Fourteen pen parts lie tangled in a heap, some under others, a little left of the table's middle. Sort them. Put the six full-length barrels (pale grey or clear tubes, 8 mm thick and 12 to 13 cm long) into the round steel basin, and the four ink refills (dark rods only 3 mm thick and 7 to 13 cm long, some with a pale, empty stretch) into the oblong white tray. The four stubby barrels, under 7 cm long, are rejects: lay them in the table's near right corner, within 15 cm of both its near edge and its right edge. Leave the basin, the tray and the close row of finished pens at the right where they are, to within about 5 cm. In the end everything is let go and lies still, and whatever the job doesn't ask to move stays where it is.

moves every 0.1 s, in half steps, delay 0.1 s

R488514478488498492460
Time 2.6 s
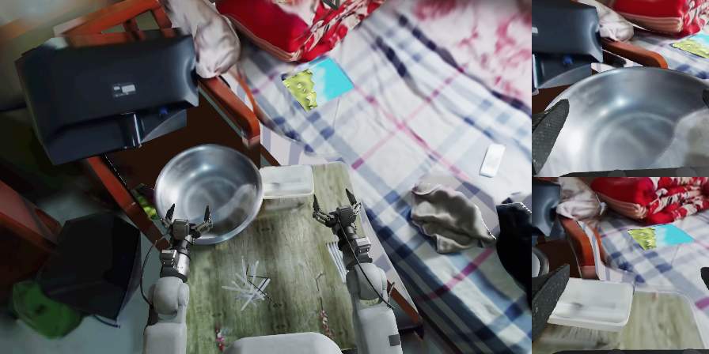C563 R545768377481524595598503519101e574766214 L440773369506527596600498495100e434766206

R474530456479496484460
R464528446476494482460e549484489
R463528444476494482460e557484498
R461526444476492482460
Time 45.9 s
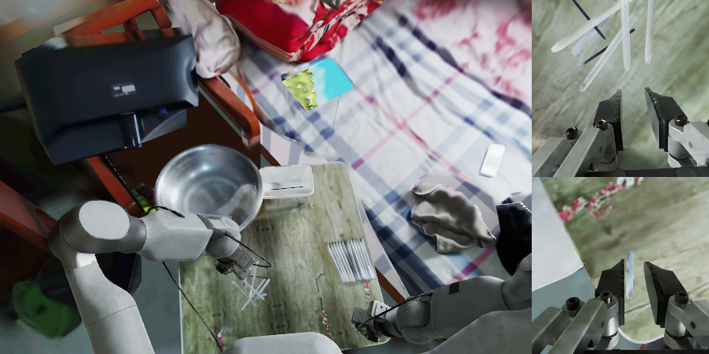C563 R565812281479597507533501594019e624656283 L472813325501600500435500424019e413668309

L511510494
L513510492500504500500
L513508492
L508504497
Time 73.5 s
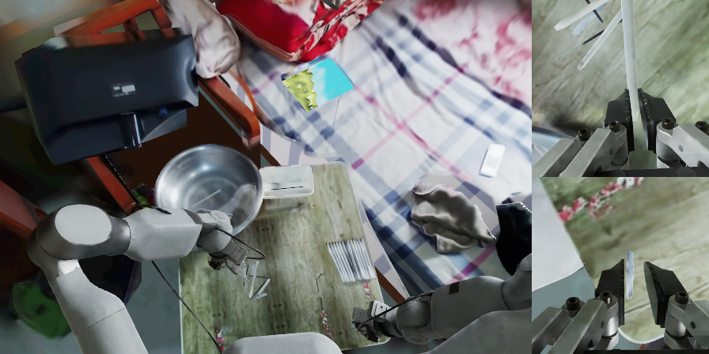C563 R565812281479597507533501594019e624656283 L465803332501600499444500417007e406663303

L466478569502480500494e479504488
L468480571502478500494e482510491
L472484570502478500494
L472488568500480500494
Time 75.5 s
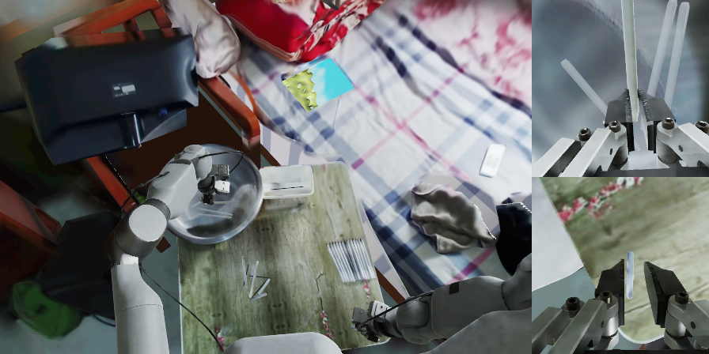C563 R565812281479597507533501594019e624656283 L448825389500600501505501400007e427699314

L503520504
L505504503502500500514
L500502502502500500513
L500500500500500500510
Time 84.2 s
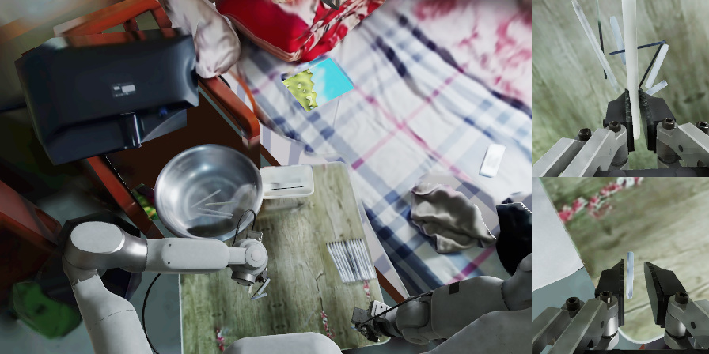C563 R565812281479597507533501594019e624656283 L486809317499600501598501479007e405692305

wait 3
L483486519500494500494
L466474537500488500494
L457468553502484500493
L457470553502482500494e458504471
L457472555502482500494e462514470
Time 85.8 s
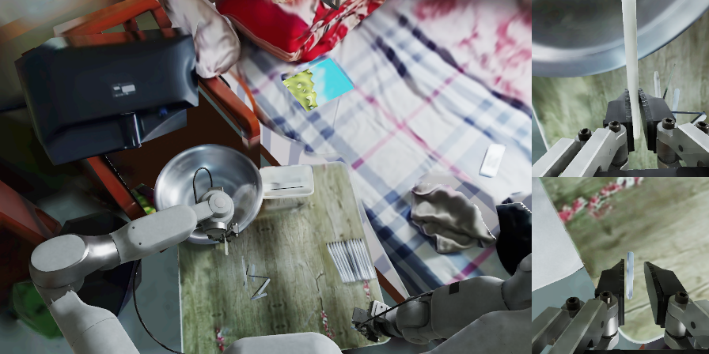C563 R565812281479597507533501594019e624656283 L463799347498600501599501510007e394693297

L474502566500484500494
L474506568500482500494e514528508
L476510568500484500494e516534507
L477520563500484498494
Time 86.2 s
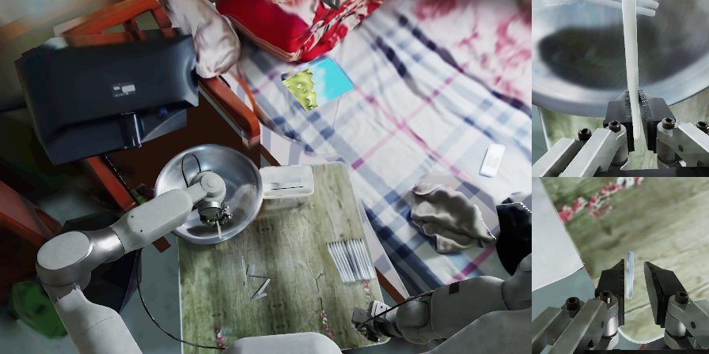C563 R565812281479597507533501594019e624656283 L457800361498600501598501522007e397696299

L475522564502484500493
L477530561500482500494
L480538557500484500493e533544512
L486552545500484500494e532556508
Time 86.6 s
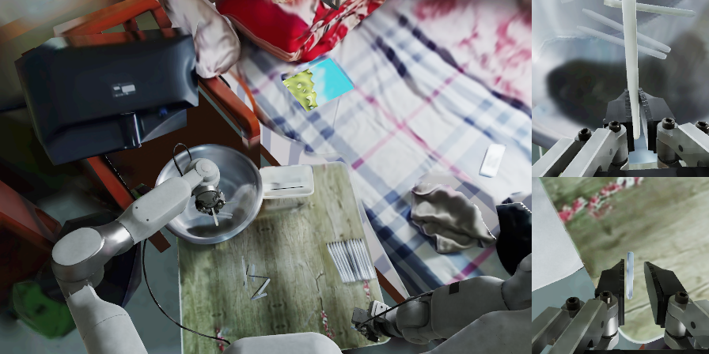C563 R565812281479597507533501594019e624656283 L452805372498600501595502531007e402701301

L492562534500482498493
L497566527500482498493
L494568523500482500494
L495566515498486500494e536558499
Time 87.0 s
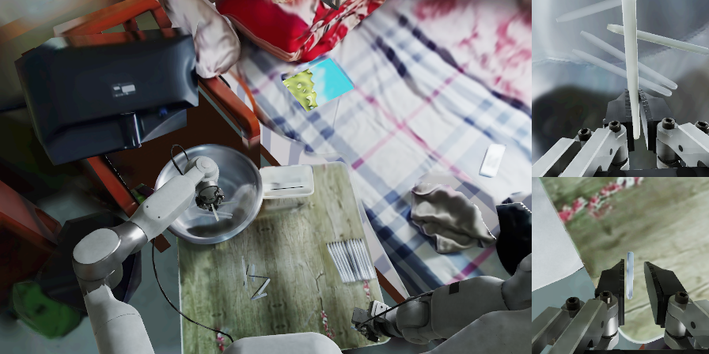C563 R565812281479597507533501594019e624656283 L451817378498600501591501542007e408710303

L498562509498490500493e533558494
L504542501500492498494
L504522499
L504506501500498498514
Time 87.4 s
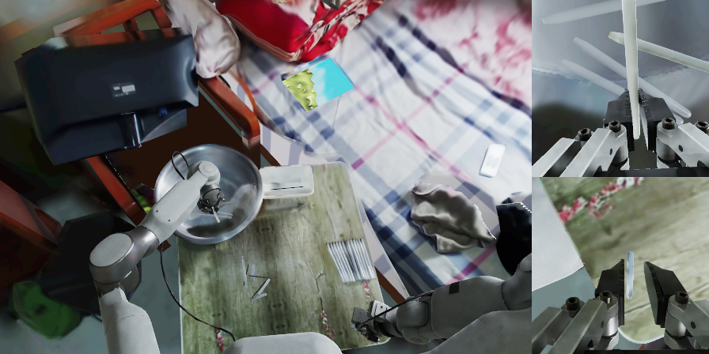C563 R565812281479597507533501594019e624656283 L450826379498600501589502546007e412717302

L504502501500500498513
L506500501500500498510
L504502501
L504502501
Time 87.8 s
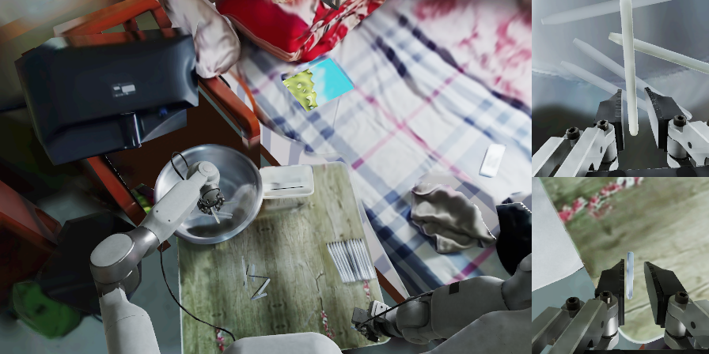C563 R565812281479597507533501594019e624656283 L450826379498600501589501546018e412717302

L506500501
L506500499
L504474499
L504448497
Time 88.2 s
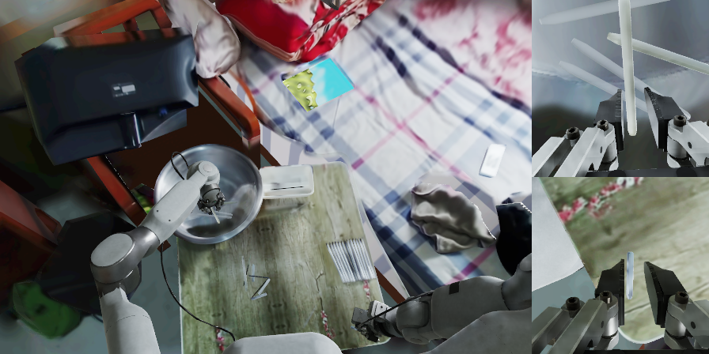C563 R565812281479597507533501594019e624656283 L451825378499600500589501546018e411716302

L503418495e468484490
L508404488e463482487
L519402480
L520404476
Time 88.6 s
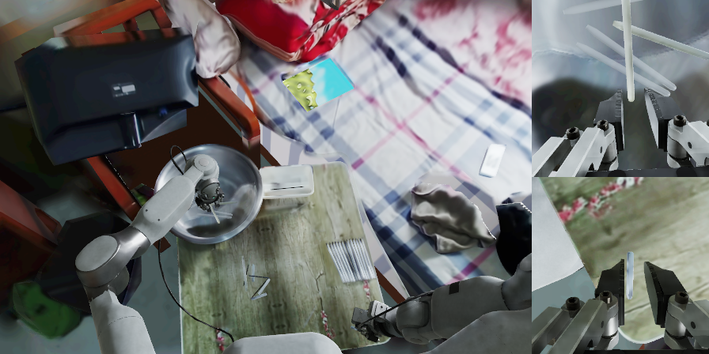C563 R565812281479597507533501594019e624656283 L452806374499600500588501547018e406713300

L510440488
L504478499
hold
L496500499
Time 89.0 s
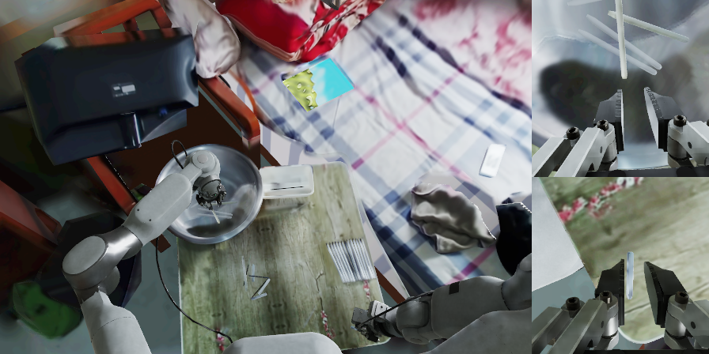C563 R565812281479597507533501594019e624656283 L454801374499600501589500546018e403710299

L496500499
hold
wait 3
L505496475502506502500
L513492447504510501500
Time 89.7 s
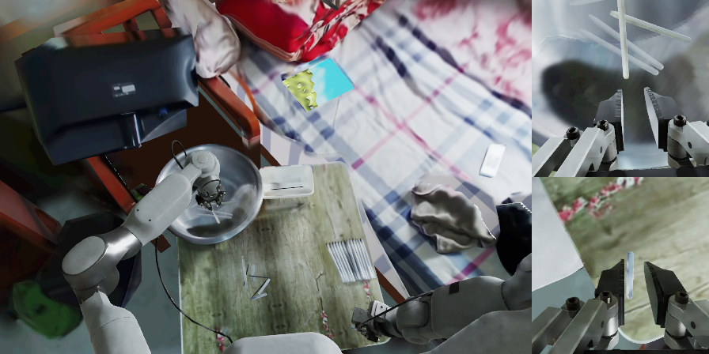C563 R565812281479597507533501594019e624656283 L454800372498600501589501546018e401710298

L520494431506514501500
L521496429506516501500
L525496428506516501500
L526496430506514501500
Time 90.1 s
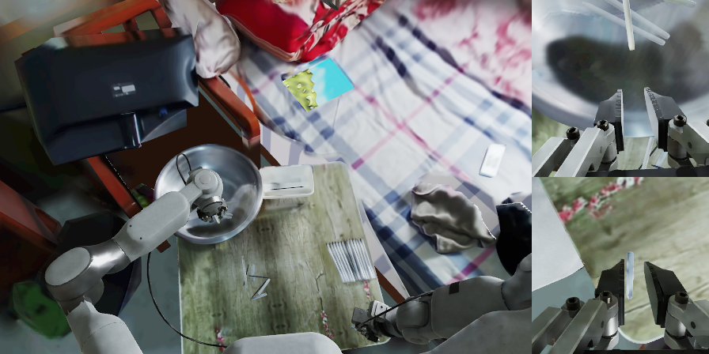C563 R565812281479597507533501594019e624656283 L456799359497600506593500538018e394710292

L530498429506514501500
L530502429504514501500
L535514435504516501500e491492494
L538524442506514501500e498494500
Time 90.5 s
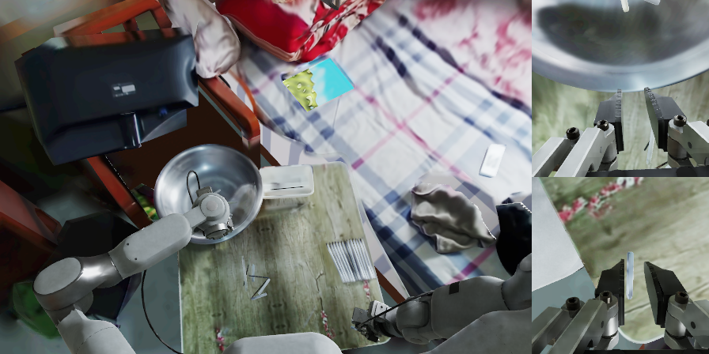C563 R565812281479597507533501594019e624656283 L462800346497599510596500529018e390711289

L540534450507514503500
L543540456505514503500
L545544457502514502500
L539536466502512502500e517504517
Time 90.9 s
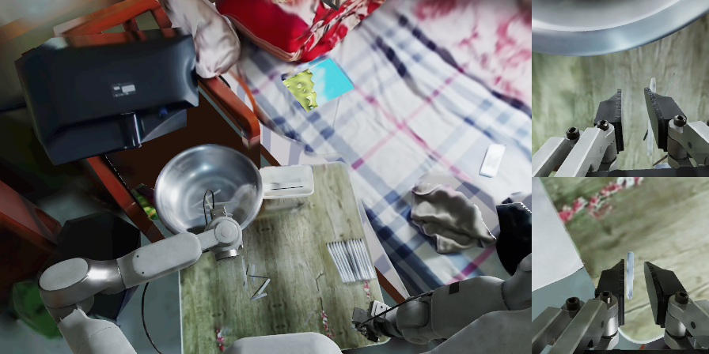C563 R565812281479597507533501594019e624656283 L469807338496599515598501521018e392712289

L530530474502510502500e515494517
L516514489502506502500
L513512492502504500500
L517512493
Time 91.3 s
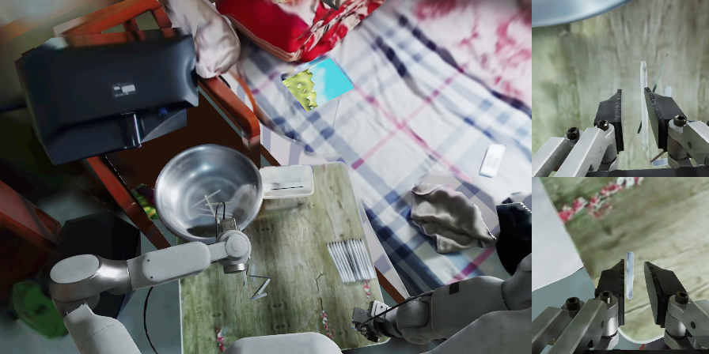C563 R565812281479597507533501594019e624656283 L473811335496598517599501517018e394712292

L520516488502504500500e513492514
L516514489e513488516
L511510494502504500500
L513510494
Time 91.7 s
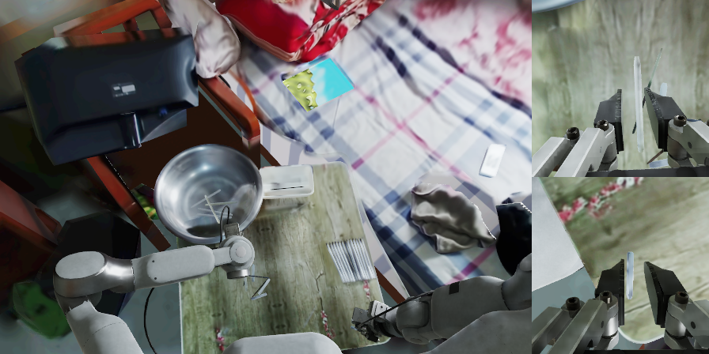C563 R565812281479597507533501594019e624656283 L475814332496598518599501515018e396712294

L513510494502504500500
L513510492e513494514
L511506494e510492512
L506500501
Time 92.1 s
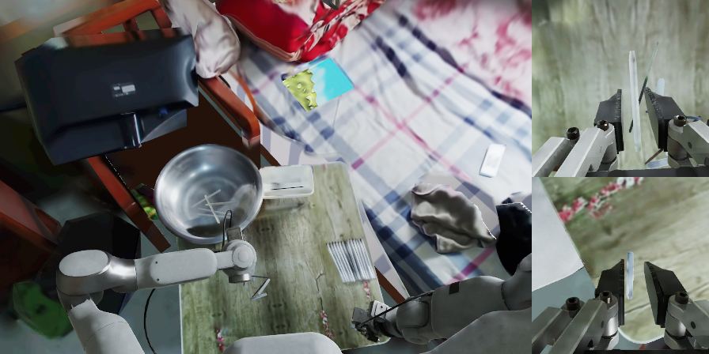C563 R565812281479597507533501594019e624656283 L477816331496598518599501514018e397711294

L505498503
L504498501
L504500501
L504500501
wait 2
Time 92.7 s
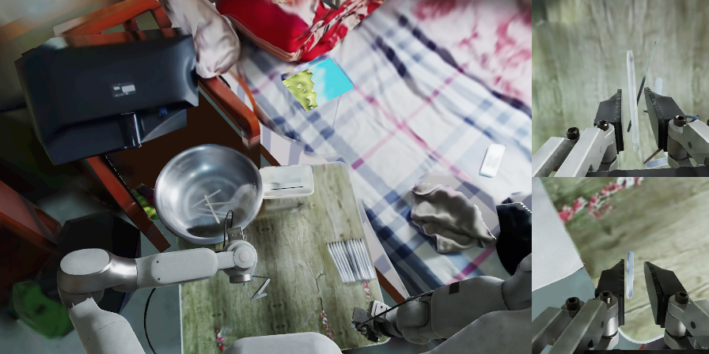C563 R565812281479597507533501594019e624656283 L477816331496598518599501514018e398711295

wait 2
L498522513
L498544523
L493560520498496502500
L494562513
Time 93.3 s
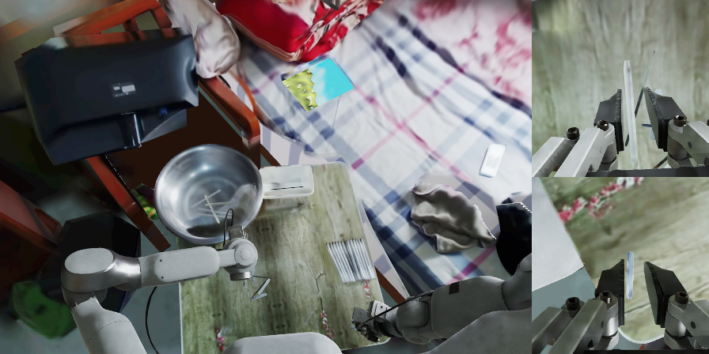C563 R565812281479597507533501594019e624656283 L477822335497598519599501514018e399713296

L495546507
L494532501
L498520498
L499514496
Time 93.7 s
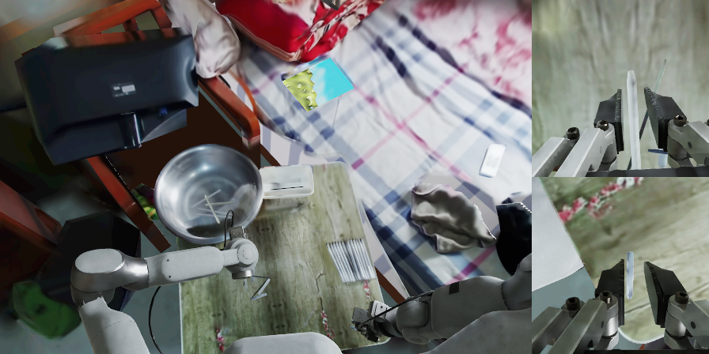C563 R565812281479597507533501594019e624656283 L477829336496598518599501515018e402716296

L500508498500500500481
L500504498500500500481
L500502498500500500490
L500502498500500500494
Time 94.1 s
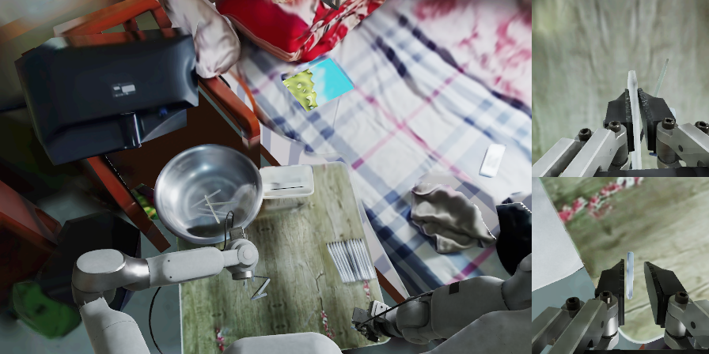C563 R565812281479597507533501594019e624656283 L477829336496598518599501515007e402716296

L500502498500500500494
L500502498500500500494
L500482498
L500464498
L500436502
L501422504
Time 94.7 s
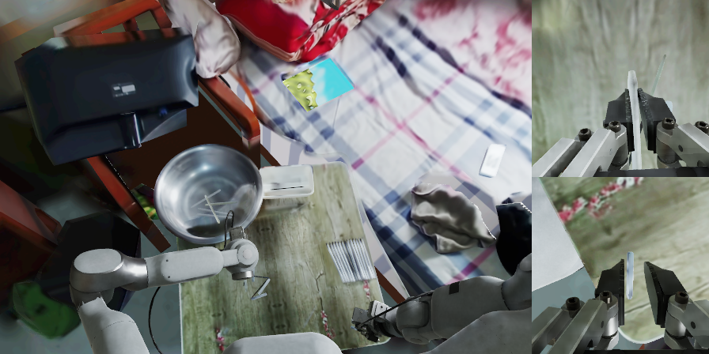C563 R565812281479597507533501594019e624656283 L477822335496598518599502515007e400714296

L501414506e481470497
L501414504
L503448504
L503480506
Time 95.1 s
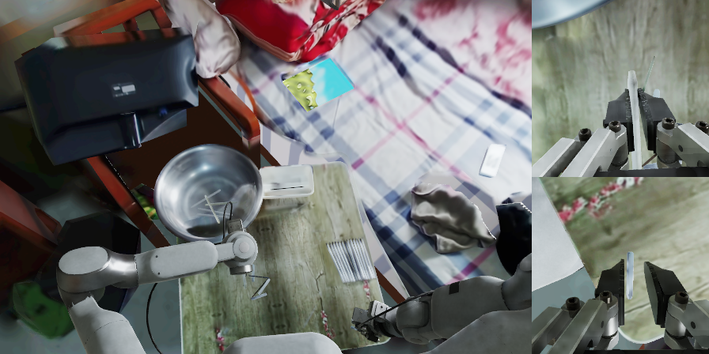C563 R565812281479597507533501594019e624656283 L477809336496598518599501515007e398709296

hold
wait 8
L491472520
L483446542500496500494
L477440563502494500494
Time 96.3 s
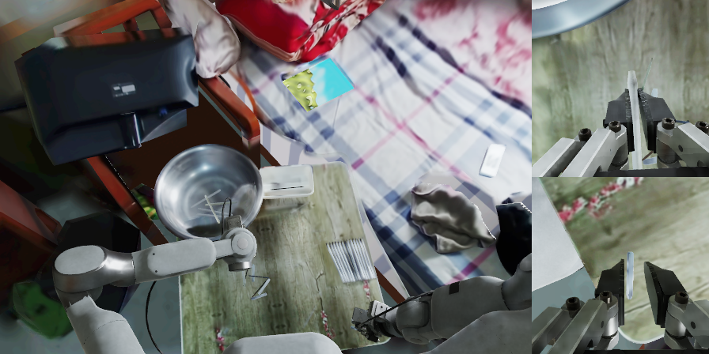C563 R565812281479597507533501594019e624656283 L476804339496598517599501516007e397707296

L476450566502494500494
L472464566502494502494
L474472566502494500494
L474484566
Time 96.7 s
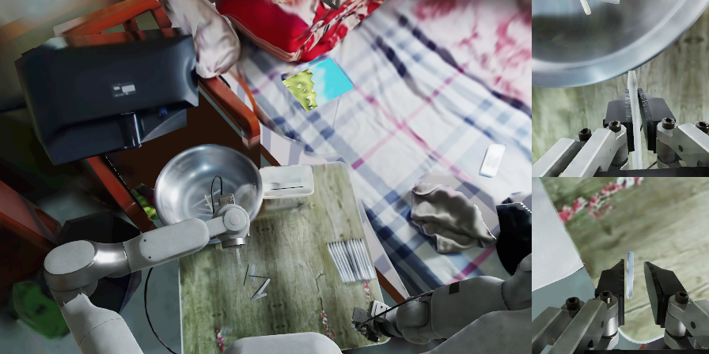C563 R565812281479597507533501594019e624656283 L471796351495598518598501519007e396701297

L474490568502494500494e508484511
L474498568500494502494
L476504568500496500494
L474510566500494500494
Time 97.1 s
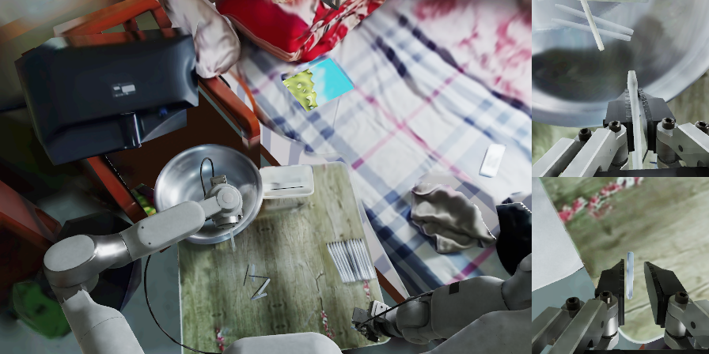C563 R565812281479597507533501594019e624656283 L465796365495598518598501522007e398699299

L473514564500494500494
L477518565500494500494
L475524564502494500494
L474532560502494500494e527528511
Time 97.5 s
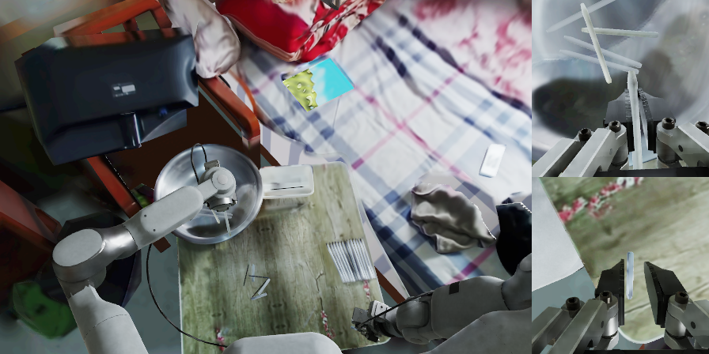C563 R565812281479597507533501594019e624656283 L461798377495598518597501524007e402701302

L475540553e528532511
L481546550498494500494
L480550546498494500494
L482554544500494502494
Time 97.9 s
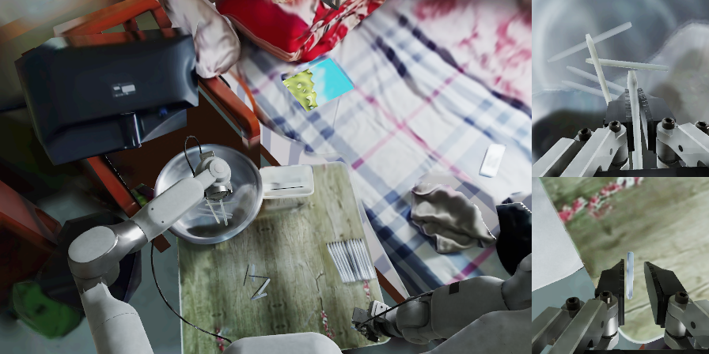C563 R565812281479597507533501594019e624656283 L457806387495598518596501527007e408705304

L479558539500494502494
L484562534
L480564532500494500494
L484564523498494502494
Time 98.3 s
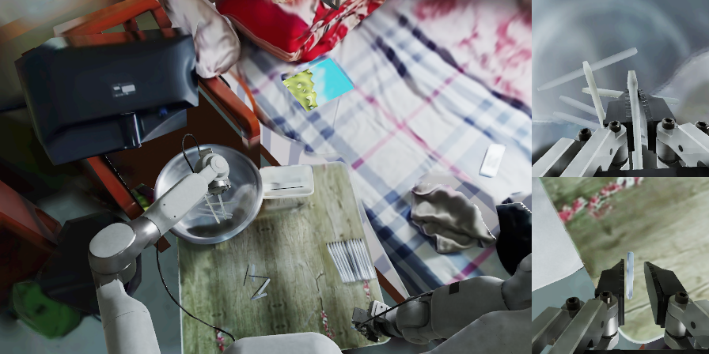C563 R565812281479597507533501594019e624656283 L454817395494598518595500530007e415710307

L488562514
L495542505
L494524499
L498510500500498500514
